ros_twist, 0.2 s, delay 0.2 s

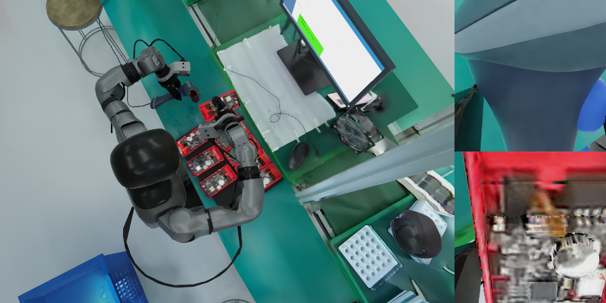R 263 142 194, 6 81 -58, -3 58 81, 63. L 181 296 83, 21 -47 -86, -32 -86 39, 53. Camera 119 -185 1114, 11 20 -97, 88 -47 0

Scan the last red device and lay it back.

right_twist: {linear: {x: -0.022, y: -0.056, z: -0.029}, angular: {x: -0.18, y: 0.01, z: 0.01}}
right_gripper: {position: 0.023}
left_twist: {linear: {x: 0.028, y: 0.034, z: 0.000}, angular: {x: 0.19, y: -0.04, z: -0.23}}
left_gripper: {position: 0.012}
